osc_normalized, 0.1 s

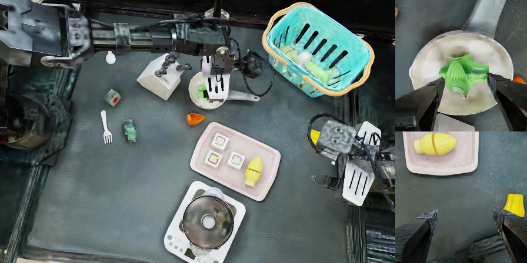R -29 -262 152, 11 34 -94, 95 -32 -1, 62. L 172 -3 39, -1 1 -100, -98 -18 1, 48. Camera -139 -1 699, 26 2 -96, 12 -99 1

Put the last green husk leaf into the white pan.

[0.000, 0.000, 0.000, 0.000, 0.000, 0.000, -0.99, -0.001, 0.004, 0.113, -0.015, 0.000, 0.001, -1.00]
